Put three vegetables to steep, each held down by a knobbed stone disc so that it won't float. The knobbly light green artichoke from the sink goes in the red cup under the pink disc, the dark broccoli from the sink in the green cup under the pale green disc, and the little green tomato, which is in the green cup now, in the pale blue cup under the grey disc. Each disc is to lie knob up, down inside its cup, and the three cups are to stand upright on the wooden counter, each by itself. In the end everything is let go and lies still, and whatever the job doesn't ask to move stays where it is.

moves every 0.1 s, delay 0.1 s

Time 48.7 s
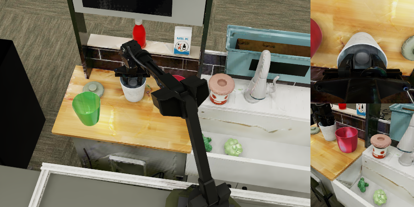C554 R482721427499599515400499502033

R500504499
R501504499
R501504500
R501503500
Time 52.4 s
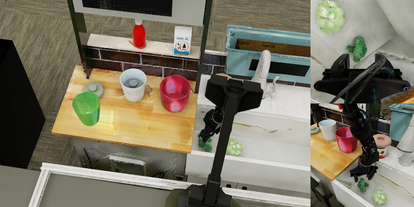C554 R539752401484599504426491433044

R498499502
hold
hold
hold
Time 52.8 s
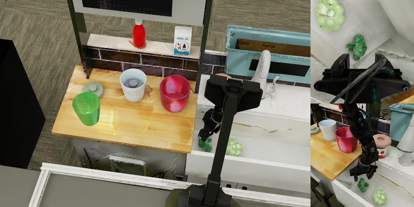C554 R538752401484599505426491433044

R497510503
R494521504
R493529502
R494532502
R496525501
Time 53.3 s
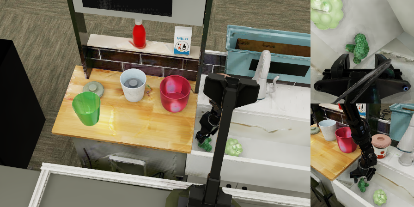C554 R536761404484599506426492433044

R498519498
R498512498
R499508499
R499504499
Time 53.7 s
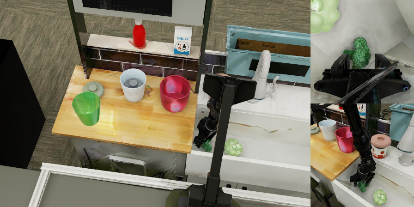C554 R535767404484599505426491433044

R500502499
hold
hold
R500501500499500499460
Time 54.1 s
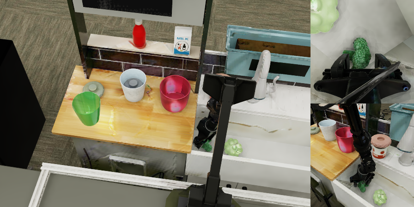C554 R535767404484599505426491433044

R500501500499500499460
R500500499500500500472
R500500498500500500475
R500500499500500500475
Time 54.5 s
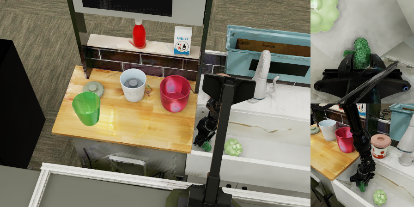C554 R535767404484599505426492433027

R500500500500500500475
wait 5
R506487494500501500490
R511474488500502500490
R510455487504506501490
R511441490509511501490
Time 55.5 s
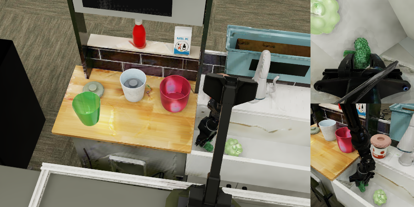C554 R537759401485599508425494434027

R500436491512508501490
R489436492513504501490
R475440493514499502490
R466442494516494503490
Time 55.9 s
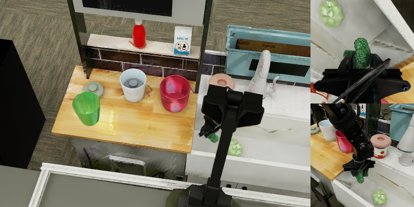C554 R535735397485596526420504440027

R451450494513487505490
R442456495511482506490
R434464498508478507490
R431468500506477507490
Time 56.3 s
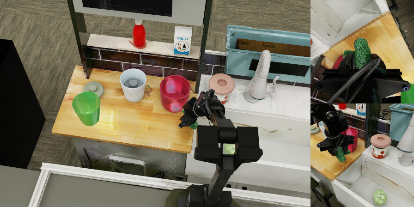C554 R514718395472590534434508425027

R429473503503477506490
R428479501501477505490
R429483503500479504490
R430486504499480504490
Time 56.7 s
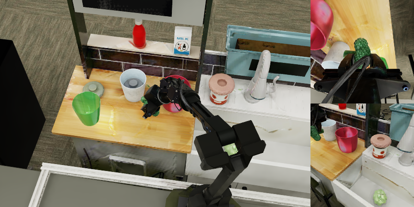C554 R486708398456585528457508410027

R432490506499482504490
R434494507499485503490
R444499504498489502490
R453502503499491502490
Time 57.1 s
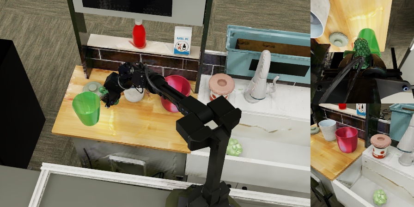C554 R461703403446582519476507403027

R467504501499493501490
R477504500499495500490
R485503499498497500490
R491500499
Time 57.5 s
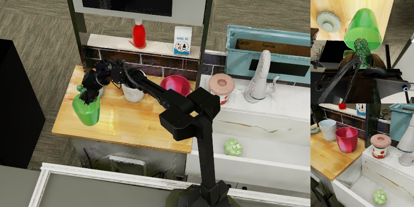C554 R451704404444581516483507402027

R496501498
R498500498
R499500498
R499500498
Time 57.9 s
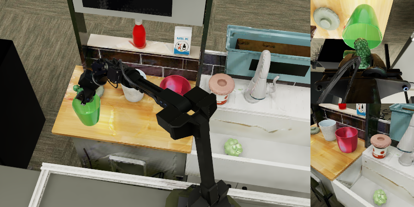C554 R449704404444581516483507402027

R500500498
R500500498
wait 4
R501510500501499500490
R501519500
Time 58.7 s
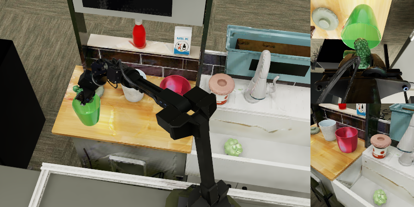C554 R449705404444582514484506402027

R501523500
R502526500
R501520500
R501515501
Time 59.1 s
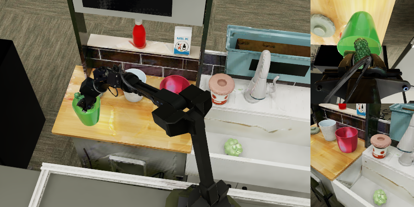C554 R449713403444582513484505401027

R501510500
R501507500
R501504501501501500514
R501502501501500500505
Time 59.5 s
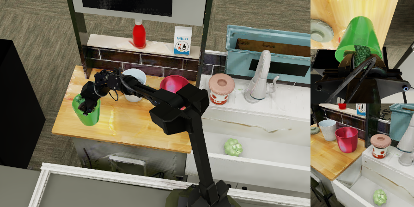C554 R449716404444582514484506401028

hold
hold
hold
hold
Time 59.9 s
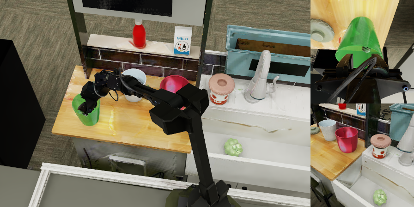C554 R449716404444582514485506401031

hold
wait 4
R499487500
R500474501501500500500
R502477506498503499509
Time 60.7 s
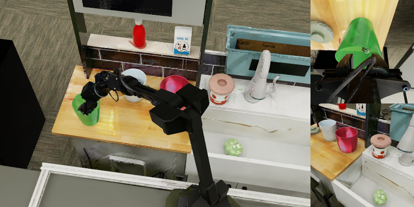C554 R450715404444582514483505402031

R503481513495506499509
R503492526489514497506
R502497538484522495500
R503504543485525491500
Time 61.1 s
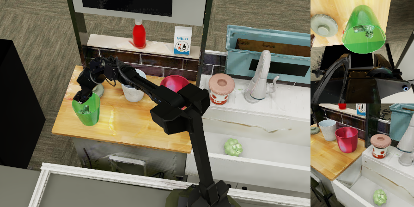C554 R448707411448585511466491407040

R504507541487524488500
R502514532491521484500
R500522525494519480500
R502527518496516481500
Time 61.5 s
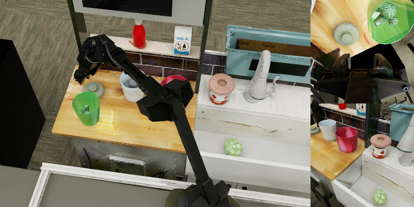C554 R450711426471595512433489426040

R504529513498513484500
R502524505498508488500
R500517502499504492500
R501510501500503495500
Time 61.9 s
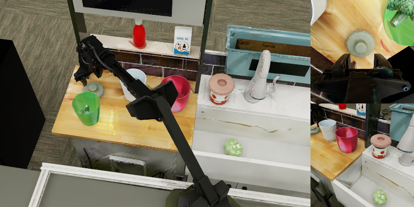C554 R451721429488599511423498436040

R501506501500503497500
R501502501500502497500
hold
R502499501
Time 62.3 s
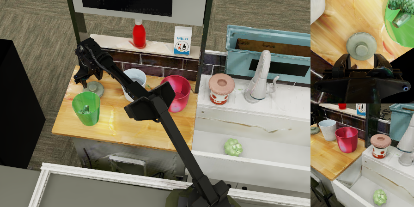C554 R451723430490599511422499437040

hold
hold
hold
hold
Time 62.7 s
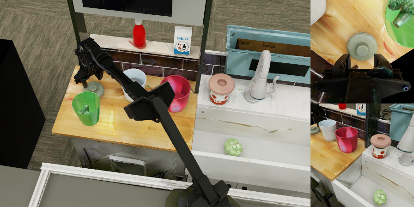C554 R451723430491599511422500438040

hold
R499509500
R498518500
R499519500
R500517500
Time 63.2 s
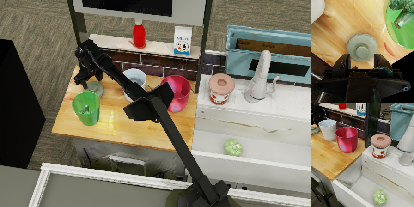C554 R451725430492599511422500438040

R500511500
R500509500
R500506500
R501504500
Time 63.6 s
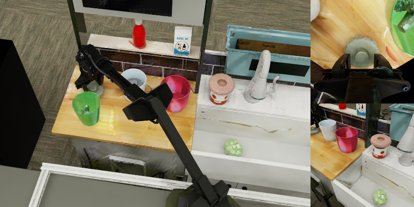C554 R451729430492599511422500438040

R500502501
hold
hold
hold
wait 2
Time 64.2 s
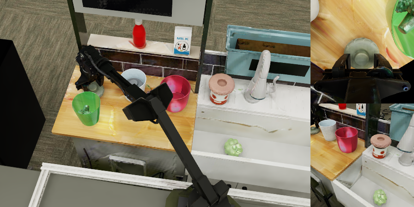C554 R451730429492599511422500438040

hold
hold
R500500500500499501460
R500500500500500501460
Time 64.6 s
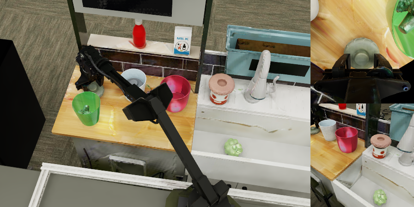C554 R451730430492599511422501438026

R500501499500500500475
R501500499500500500477
R500499499500500500477
R500500500500500500477
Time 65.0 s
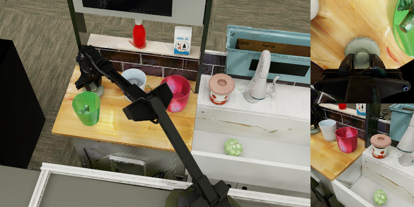C554 R451730430491599512422501438025

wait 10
R500484500501499501490
R501468499502497501490
R499451499508494503490
R500437500512492504490
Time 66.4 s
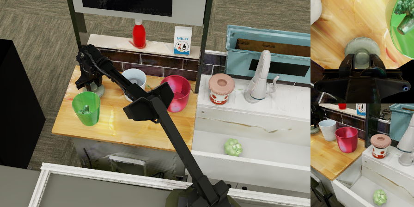C554 R452724429491599513424502436025

R499438495512492505490
R499449489508492504490
R498468475501492502490
R497482462495492501490
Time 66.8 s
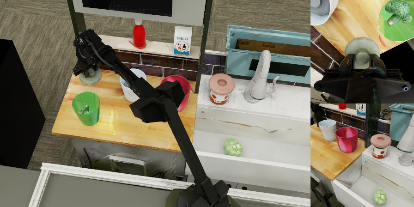C554 R452706424486597521430505428025

R497492458493492499490
R494497459494492498490
R495497468496493498490
R496496476497494499490
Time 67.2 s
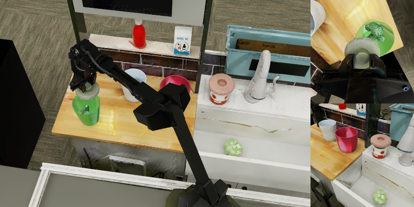C554 R451706409489599511438502422025

R497496485498497500490
R498495491499498501490
R499495496
R498494498
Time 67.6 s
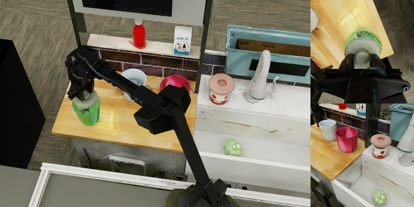C554 R451707405490599509440501420025

R498494499
R498495499
R498495499
R498494499
R498495499
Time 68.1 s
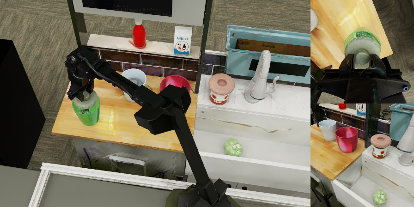C554 R451706405489599509441500420025

R499498500
R500500499
hold
R499510501
R498520503
R498526501
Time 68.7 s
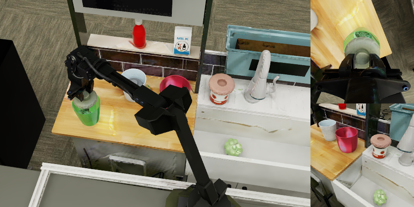C554 R450706405488599509441500419025

R500527500
R501523500
R500517500
R500512500
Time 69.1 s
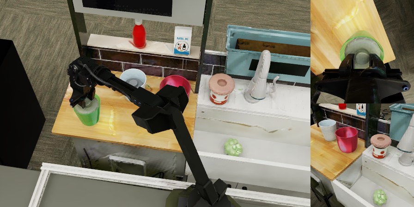C554 R450715405489599508441500419025

R500508500
R500507501501501500514
R499505501501500500507
R499504501
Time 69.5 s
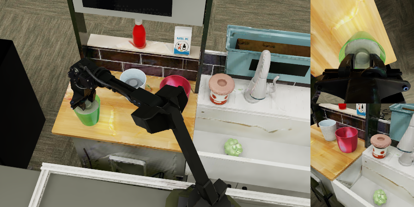C554 R450717405489599508441500419033

R500504500
R500503500
R500503501
R500503500
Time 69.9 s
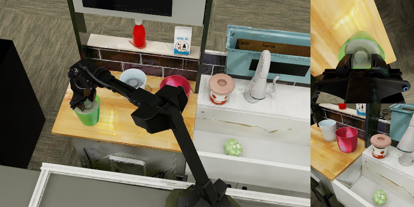C554 R450717405488599509441500419031

R501503500
hold
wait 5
R502486503
R503471505501501501500
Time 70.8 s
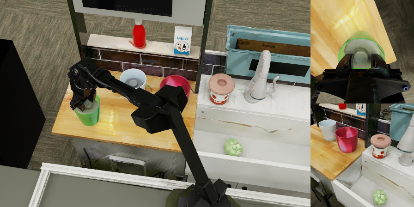C554 R450717405488599509441500419031

R512471503502502500520
R521475501503502499520
R540479497504504498511
R557484495504506497500
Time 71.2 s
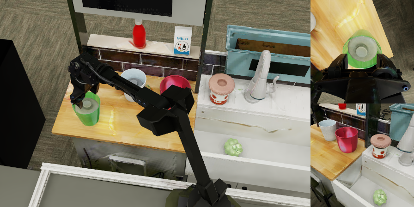C554 R457709402490599510440502420051

R566491494504508496500
R567496494505508495500
R568503493504508494500
R567507493505508494500
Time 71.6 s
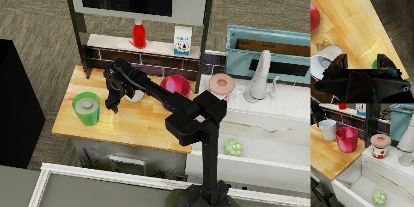C554 R482709399499599515433510427051

R567510494505509494500
R567511494505509494500
R567515496505510494500
R567517497504510493500
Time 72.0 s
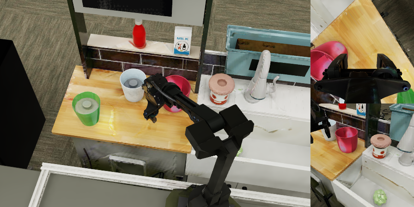C554 R508716396510597521427521435051

R565525497500510493500
R564531498497511493500
R558539501494510494500
R553545503491509495500
